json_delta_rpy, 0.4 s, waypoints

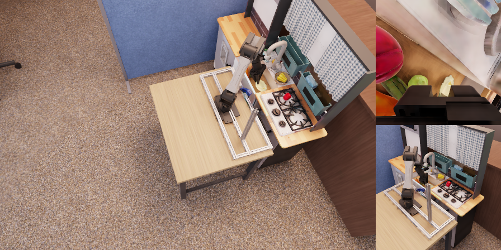R 297 160 83, 29 -41 -87, 51 -70 50, 7. Camera -442 -696 1454, 13 44 -89, 96 -29 0

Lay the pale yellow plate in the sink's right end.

{"arm": {"position": {"x": -0.3, "y": 1.3, "z": -0.8}, "rotation": {"roll": 0.5, "pitch": 1.1, "yaw": 0.1}, "grip": 0.29}}
